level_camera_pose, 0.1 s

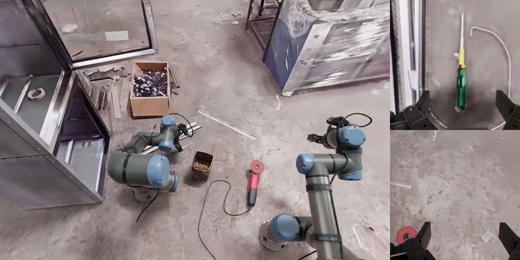R 608 933 575, 17 88 45, 94 -1 -34, 88. L -123 1294 766, 9 99 5, 53 0 -85, 87. Camera 1357, 0 82 57, 100 0 0
R652733394517588545594499466088 L469824442509599505553500415087

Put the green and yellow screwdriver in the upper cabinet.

L469828442509599505552500414045
